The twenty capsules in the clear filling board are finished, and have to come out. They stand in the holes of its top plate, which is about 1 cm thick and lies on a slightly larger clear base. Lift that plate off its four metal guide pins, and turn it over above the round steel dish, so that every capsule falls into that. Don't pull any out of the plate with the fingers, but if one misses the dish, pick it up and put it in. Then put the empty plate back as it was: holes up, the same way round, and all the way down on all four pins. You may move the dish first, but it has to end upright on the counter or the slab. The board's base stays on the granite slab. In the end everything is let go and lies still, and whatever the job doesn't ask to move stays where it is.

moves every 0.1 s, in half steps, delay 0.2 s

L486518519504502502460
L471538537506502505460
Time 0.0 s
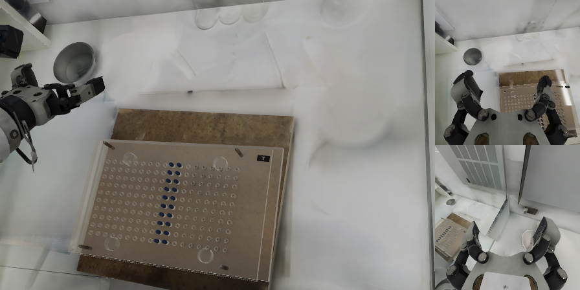C563 R568575322473532591596503527121e573615216 L396632341521559578597498476121e341641244

L459554542504500506460e479492470
L474534524502500504460e479488484
L476536524499500506460
L475542538501502508467
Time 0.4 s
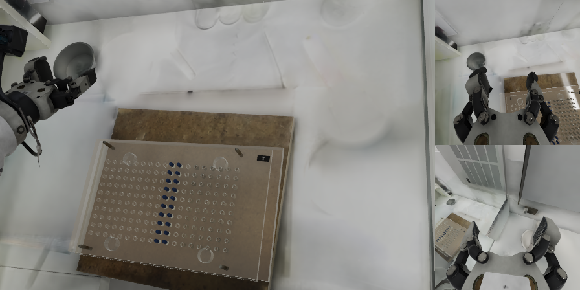C563 R568575322473532591596503527121e573615216 L392637347520556580597502474071e340641240

L466552547499500508482
L478530528498498504493
L480528530499498506500
L477536542497498508500
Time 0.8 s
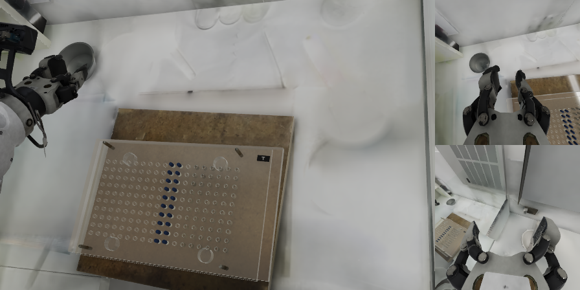C563 R568575322473532591596503527121e573615216 L387645354518557580596506474032e339640241

L470550551495498510500
L483528532497498506500
L483528532495496506500
L479536542495496508500
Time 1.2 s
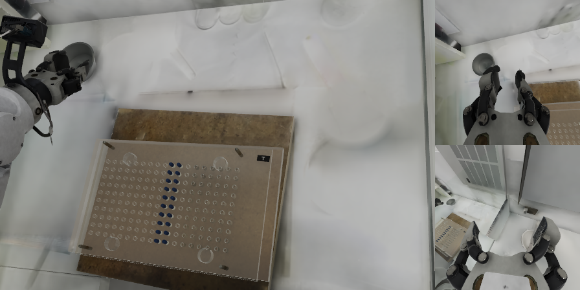C563 R568575322473532591596503527121e573615216 L382653362514560579596511475031e340639245

L474546550493496511500
L485528531497498506500
L485526533497496506500
L480538544495492510500
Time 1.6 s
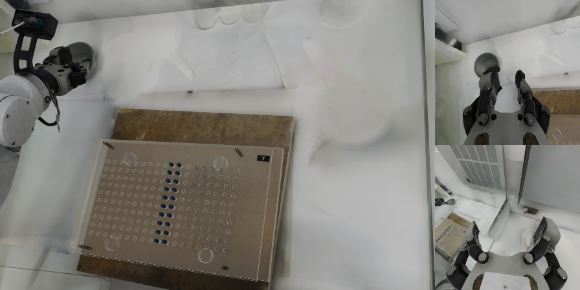C563 R568575322473532591596503527121e573615216 L378660369508564577596516476031e342639251

L480542548493492513500
L489526533495496508500
L490520527499496506500
L488520527499494508500
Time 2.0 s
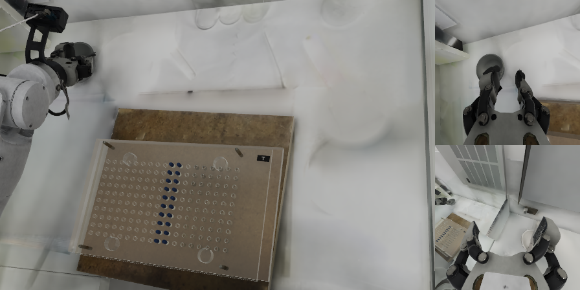C563 R568575322473532591596503527121e573615216 L374667377500567574596521480031e346638257

L490522525499494506500
L494516521499496506500
L493514517
L495510514500498504500
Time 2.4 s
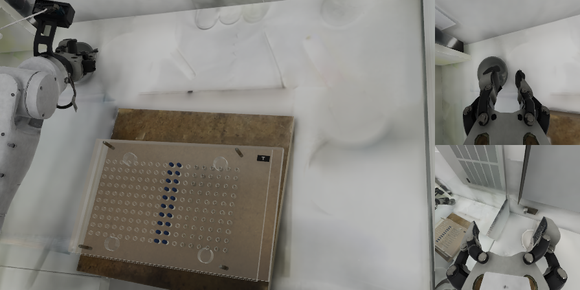C563 R568575322473532591596503527121e573615216 L372671381495568573595526483031e349638261

L495508512
L497506510500498502500
L497506510498498502500
L497506510498498504500
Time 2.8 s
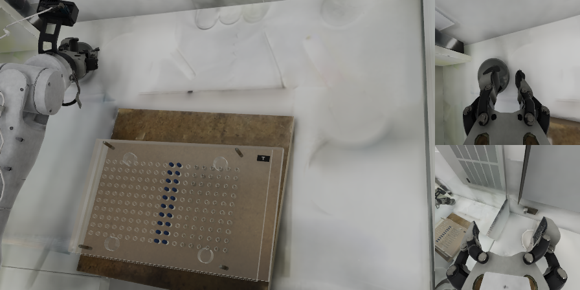C563 R568575322473532591596503527121e573615216 L371674384492568573595528484031e351637263

L497506508
L498504504
hold
hold
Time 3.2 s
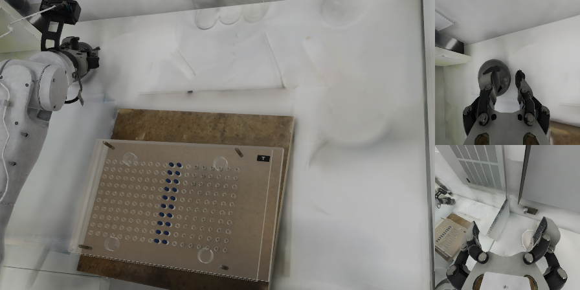C563 R568575322473532591596503527121e573615216 L370675385490568572594530485031e352637265

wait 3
L496516502
L494528502
L492534501
L494524499
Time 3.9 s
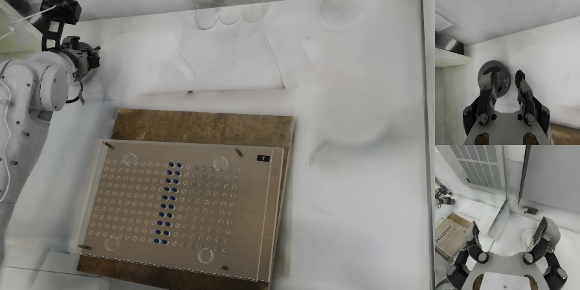C563 R568575322473532591596503527121e573615216 L369676386490568573594530485031e353637265

L496520498
L498518498
L498520496
L496518496
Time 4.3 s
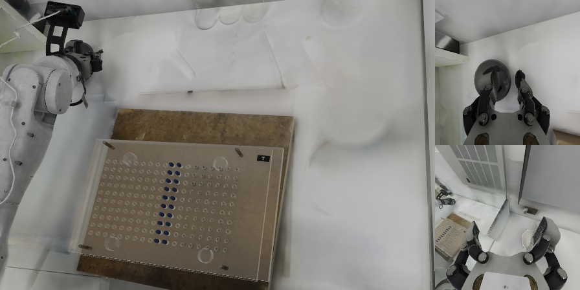C563 R568575322473532591596503527121e573615216 L369680387490568573594530485031e353637265

L496514496
L498514498
L498516498
L498516498
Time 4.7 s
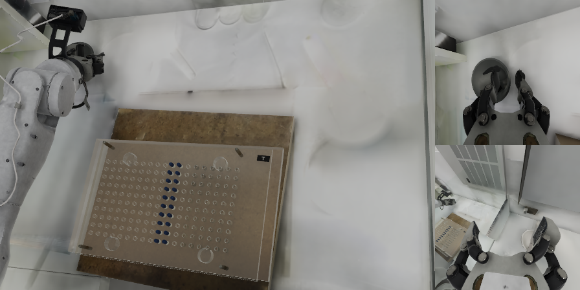C563 R568575322473532591596503527121e573615216 L368683387490568573594530485031e354638264

L498510498
L500506496
L500504498
L500504498
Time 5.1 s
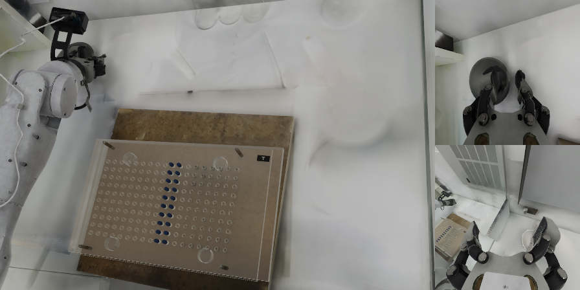C563 R568575322473532591596503527121e573615216 L368684387490568573594530485031e354638264

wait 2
L500502498500500500470
L500500500500500500470
L500500500500500500482
L500500500500500500491
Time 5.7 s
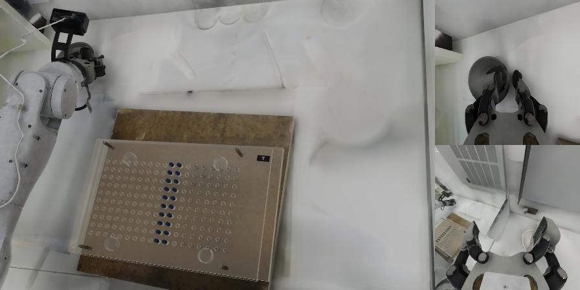C563 R568575322473532591596503527121e573615216 L368685386490568572594530485015e354638264

L500500500500500500491
L500500500500500500491
L500492500
L502484500
L508470499
L514462501
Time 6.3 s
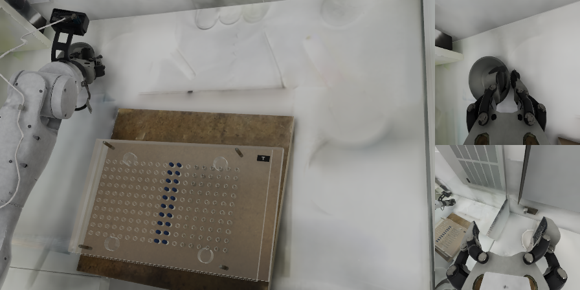C563 R568575322473532591596503527121e573615216 L368685386490568572594530485011e354638264

L510470503
L502486504
L496496502
L496496502
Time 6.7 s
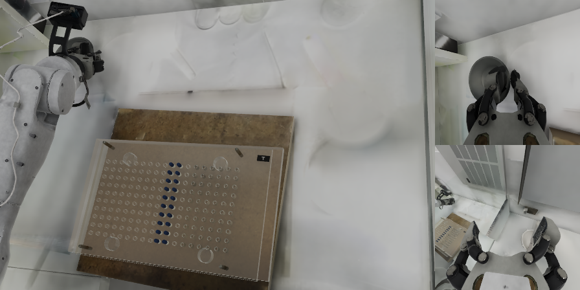C563 R568575322473532591596503527121e573615216 L370680386490568572594530485011e354638265

L496496502
L496496502
L498496502
L498498500
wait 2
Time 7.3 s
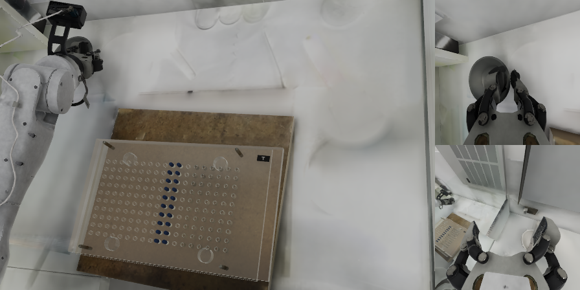C563 R568575322473532591596503527121e573615216 L370679386490568572594530485011e354638265

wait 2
L529498492
L559496485500502500491
L565498485
L561502485
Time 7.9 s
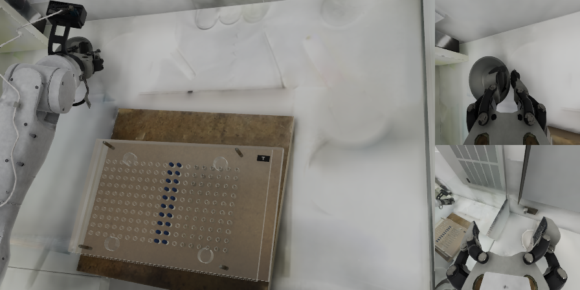C563 R568575322473532591596503527121e573615216 L372679385489568572594530486011e354638265

L565504483500504500491
L579504479500506500491
L555502485
L557502485
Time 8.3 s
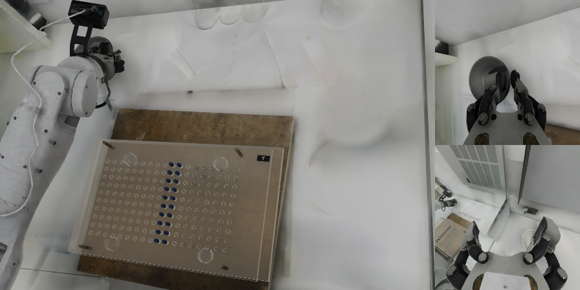C563 R568575322473532591596503527121e573615216 L385679382491568573594530484011e358640265

L563500483500504500491
L581500481500506500491
L553500488
L557498487502504500491
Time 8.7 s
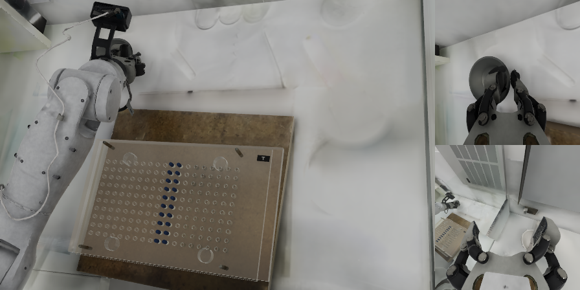C563 R568575322473532591596503527121e573615216 L397679379492568573594530482011e363642265

L563496487
L581498481500506500491
L555498487
L553496489
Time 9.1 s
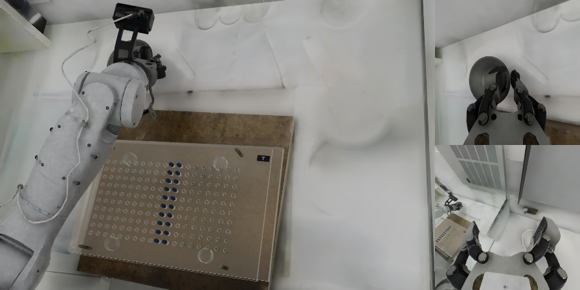C563 R568575322473532591596503527121e573615216 L409679376493568573593530481011e368643265

L563496487502502500491
L579498481500506500491
L553500486
L553500488
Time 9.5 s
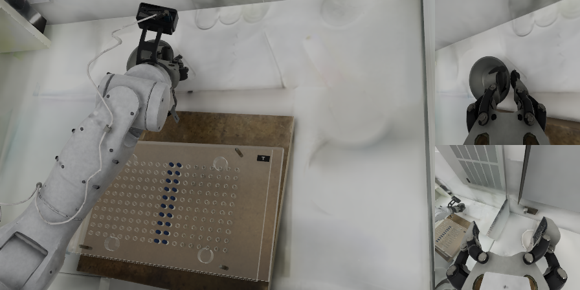C563 R568575322473532591596503527121e573615216 L421679373495568573593530479011e374644266

L563502487502502500491
L579502481500506500491
L553502488
L547504490
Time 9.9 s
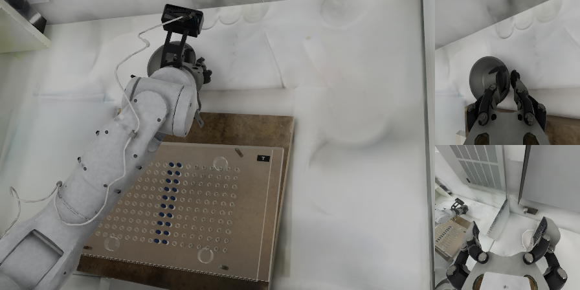C563 R568575322473532591596503527121e573615216 L433679369496568573593530477011e380644267

L549506488502502500491
L555506485
L541506491
L532508493500502502491
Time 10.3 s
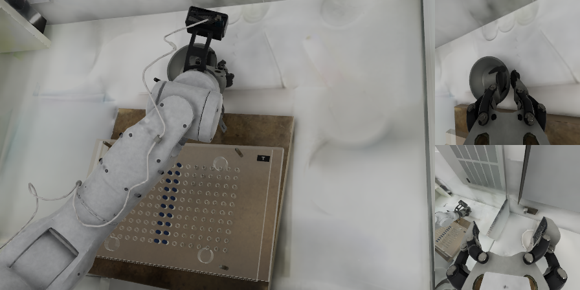C563 R568575322473532591596503527121e573615216 L443681367498568573592529476011e386644268

L524508496
L520506498
L518504498
L516502499
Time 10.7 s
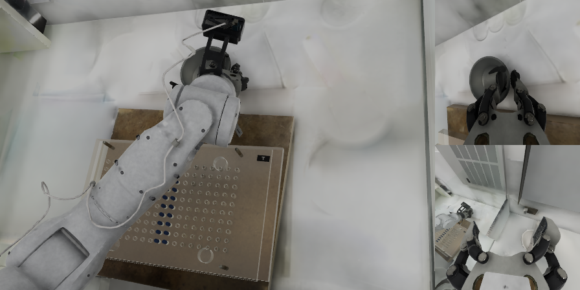C563 R568575322473532591596503527121e573615216 L449683365498568573592530475011e391644268

L512502499
L510504499502502500491
L508508501
L508512497
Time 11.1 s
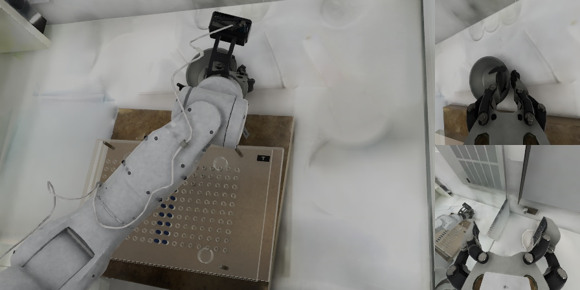C563 R568575322473532591596503527121e573615216 L451683365498568573592530475010e393644267

L506510496
L504504498
hold
hold
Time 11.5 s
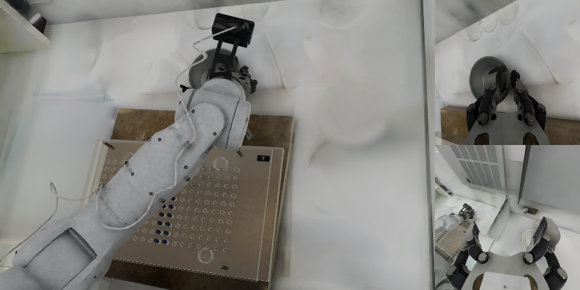C563 R568575322473532591596503527121e573615216 L452685365498568573592530475010e393644267

L502502500500502500514
L502502500500502500513
L500500500500500502510
hold
hold
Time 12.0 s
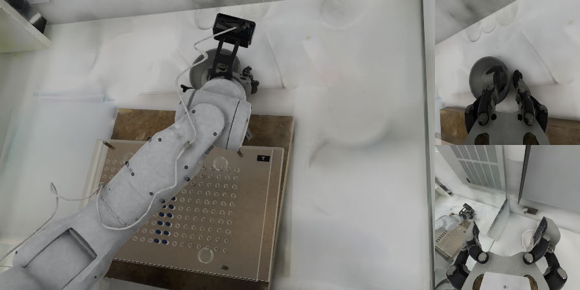C563 R568575322473532591596503527121e573615216 L452685365499568574592530474021e393644267

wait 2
L502484500
L506472498
L503450494
L499438490
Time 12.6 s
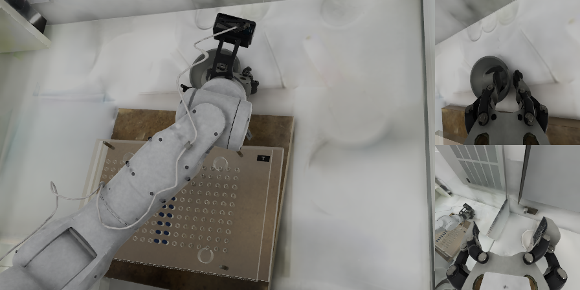C563 R568575322473532591596503527121e573615216 L452684364498568573592531474022e393644267

L473446486503510494500
L450462480505520490500
L430478476505520490500
L435476471507520489500
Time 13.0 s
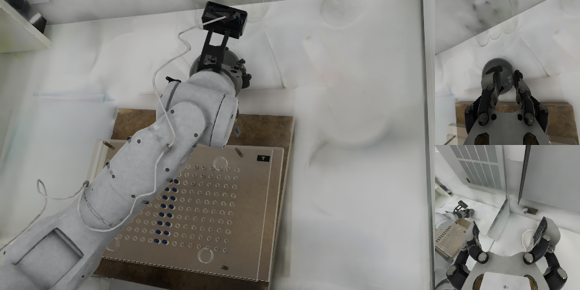C563 R568575322473532591596503527121e573615216 L450673362504567574591529470022e387644267

L435476469509520491500
L435478467507520491500
L437478463507520493500
L439476461512520495500
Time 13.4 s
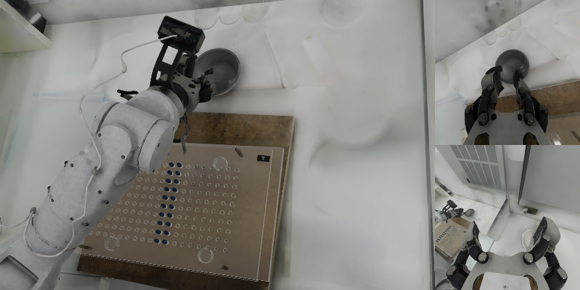C563 R568575322473532591596503527121e573615216 L437668356520562576587524457022e367647259

L440480457512520495500
L442484453512520497500
L444484451512520501500
L448486450512520501500
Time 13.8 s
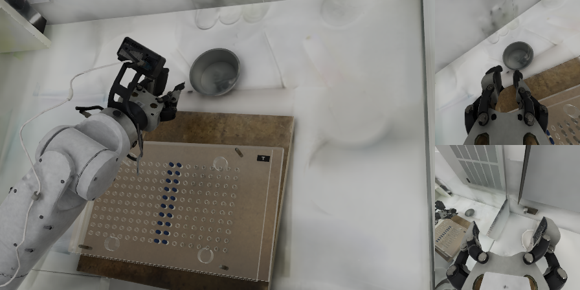C563 R568575322473532591596503527121e573615216 L426663349534555576581524446022e348644248

L451488446514518501500
L453490440514518503500
L461494443512518505500
L463494441515518507500
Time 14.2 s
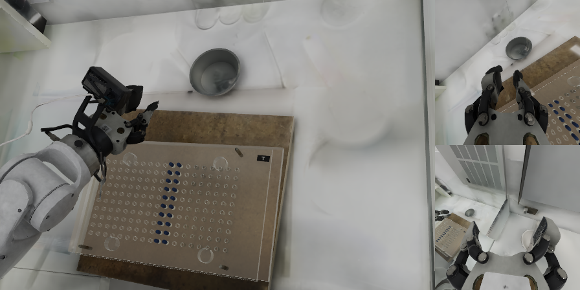C563 R568575322473532591596503527121e573615216 L416659339545547576572531438022e333634235

L464496435517518507500
L469500440513516507500
L473504438515516509500
L474500434521516510500
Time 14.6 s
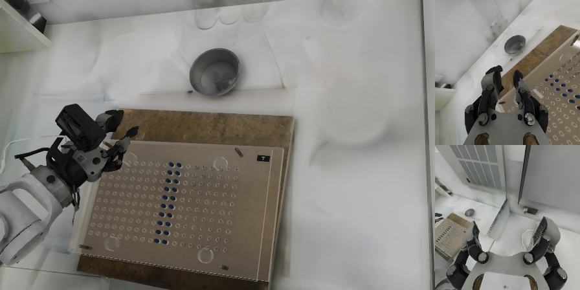C563 R568575322473532591596503527121e573615216 L410656328554539575563541434022e321619224

L481508441513512509500
L485510437513514511500
L486504431521516512500
L489510443513510509500
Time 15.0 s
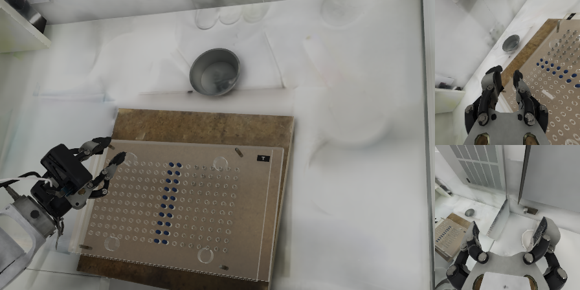C563 R568575322473532591596503527121e573615216 L405655317559532574553554435022e315605218

L489512443513508509500
L494504434523514512500
L494508448513508507500
L496510448515508509500
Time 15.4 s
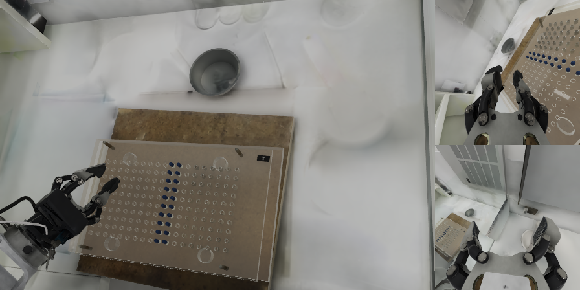C563 R568575322473532591596503527121e573615216 L404655305564526572542567439022e316599209

L501506436525512514500
L498512452513508509500
L502516452513506509500
L507512439525510514500
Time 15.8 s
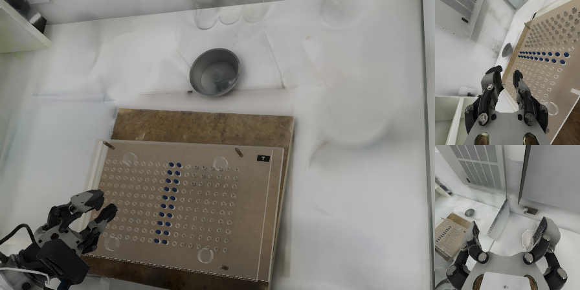C563 R568575322473532591596503527121e573615216 L403656294567521571532578447022e317596201

L504516451513506507500e517504460
L504518453513506509500e519508458
L511514445523510514500
L509512459513506509500
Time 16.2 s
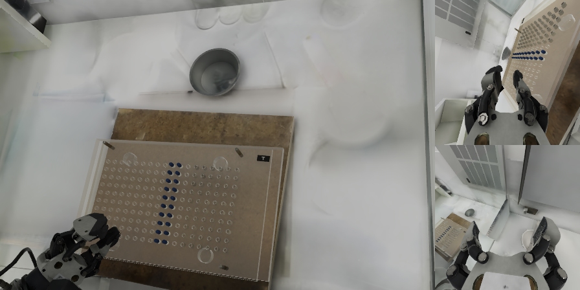C563 R568575322473532591596503527121e573615216 L405658284570517569523587456022e319596196

L507514465511504507500
L511514461519506510500
L511518459517506511500
L506510479508502505500
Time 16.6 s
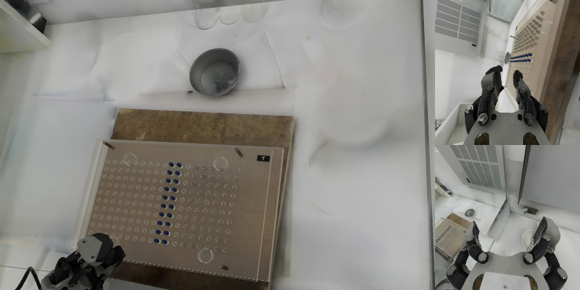C563 R568575322473532591596503527121e573615216 L407660275573513567513594468022e322597191

L505506486506502503500
L508506481508504505500
L506510481508502505500e518508476
L505506486506500503500e518508476
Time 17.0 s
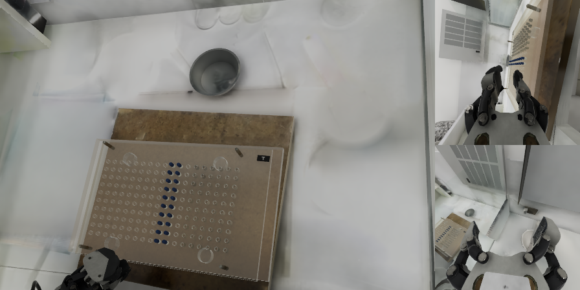C563 R568575322473532591596503527121e573615216 L409662270575511566507597475022e324598187

L505504490506502503500
L505504490504502504500
L505506490504502504500
L503504488504502504500
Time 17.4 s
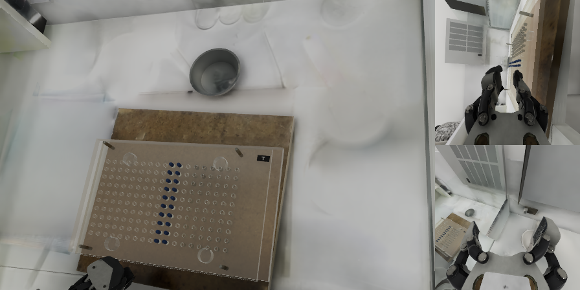C563 R568575322473532591596503527121e573615216 L410663267575510565504598480022e327599184

L503504490504500502500
L502504496e511504487
hold
hold
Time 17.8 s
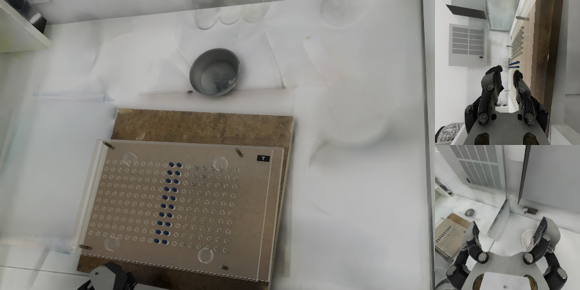C563 R568575322473532591596503527121e573615216 L411664265576510564502599483022e328600182

hold
hold
L502518504494502502500
L504536506486502503500
L509542507484502501500
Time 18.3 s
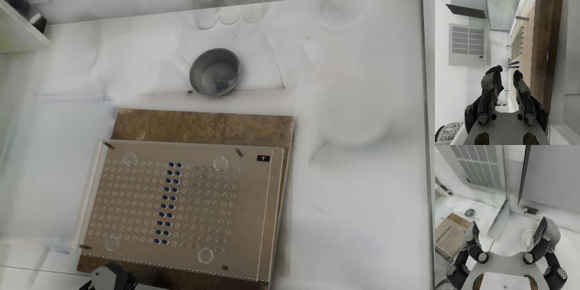C563 R568575322473532591596503527121e573615216 L411665265576511564501598482022e329601182

L511542507484502501500
L515530509488500501500
L517518511494500501500
L519510512
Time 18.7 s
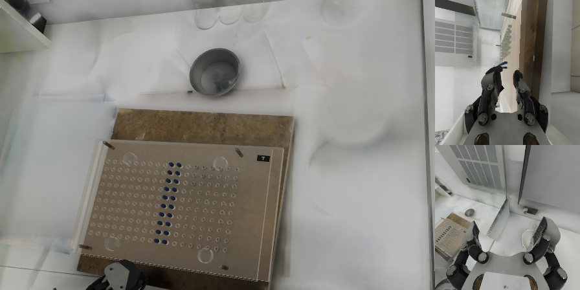C563 R568575322473532591596503527121e573615216 L413673267576519562499596471022e328605184

L519508514
L519504512
L517500511504500500500
L510492505508500499500
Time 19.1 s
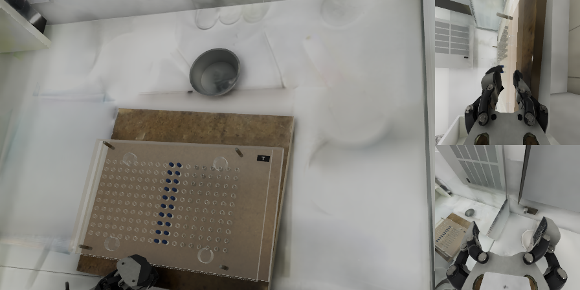C563 R568575322473532591596503527121e573615216 L416676269576520562499595470022e329609185

L504486502510500497500e496502504
L502482500514500497500e496500504
L502482500516500497500
L502484506516500497500
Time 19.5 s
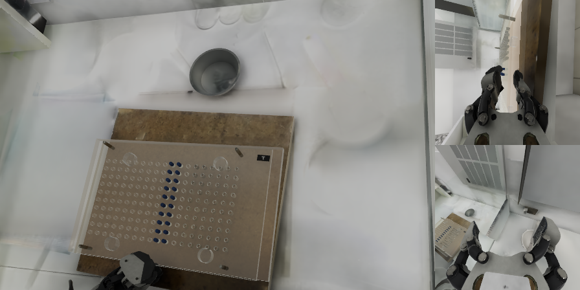C563 R568575322473532591596503527121e573615216 L418674270576516563500597475022e330612185

L503486514516500497500
L504486520516500497500
L504486522514498497500
L504488518510498497500
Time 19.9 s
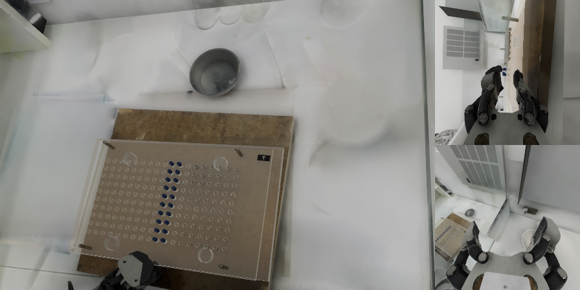C563 R568575322473532591596503527121e573615216 L418673271577509563501599485023e331614185

L503490516510500497500
L503492516510500497500
L504492518508500497500
L503492512506500498500
